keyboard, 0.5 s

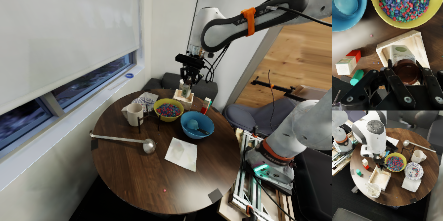R 169 306 602, 1 100 1, -78 0 62, 43. Camera 468, 8 65 76, 99 -12 0

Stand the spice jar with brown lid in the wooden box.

> d3 f4 w19 x40
